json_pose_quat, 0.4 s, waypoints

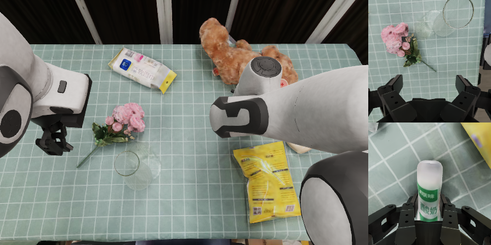R 494 -172 24, -1 0 -100, -90 44 1, 33. L 333 253 301, -1 1 -100, -100 -2 1, 85. Camera 163 0 814, 37 1 -93, 7 -100 2
{"right": {"position": [0.494, -0.172, 0.024], "rotation": [0.005, 0.531, -0.848, 0.000], "gripper": 0.033}, "left": {"position": [0.333, 0.253, 0.301], "rotation": [0.000, 0.713, -0.701, -0.009], "gripper": 0.085}}

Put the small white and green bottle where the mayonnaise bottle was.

{"right": {"position": [0.495, -0.170, 0.022], "rotation": [0.002, 0.531, -0.847, -0.005], "gripper": 0.052}}
